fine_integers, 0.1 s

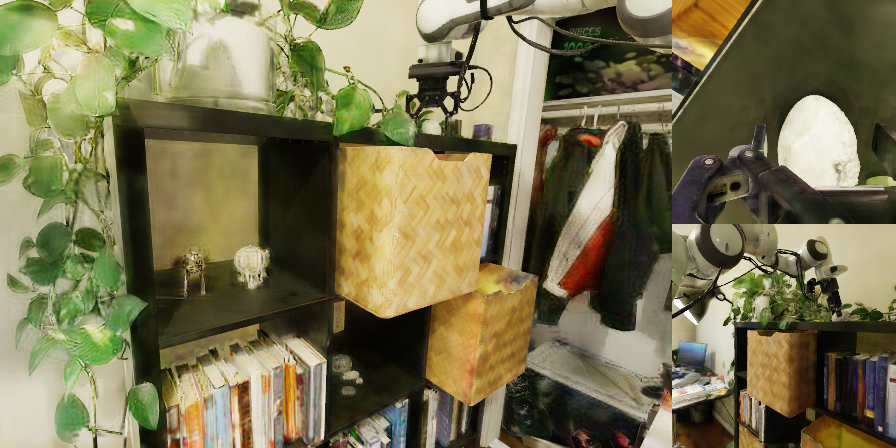R 696 -122 745, 13 -24 -96, 80 60 -4, 77. Camera 78 695 646, 77 -61 -18, -61 -79 3
69574,-12207,74519,12860,26040,-2383,7693

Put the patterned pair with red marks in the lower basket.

69389,-12266,75011,12940,25935,-2415,7650
